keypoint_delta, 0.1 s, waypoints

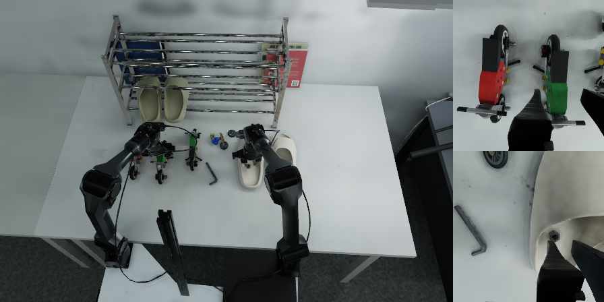R 75 1293 711, 0 100 1, 99 0 11, 27. L -279 1252 732, 1 97 24, 100 0 -3, 60. Camera 1351, -1 86 51, 100 1 0

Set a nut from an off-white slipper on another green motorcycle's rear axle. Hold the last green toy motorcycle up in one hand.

R497527500506500495496500501 L500527509497500500506501498
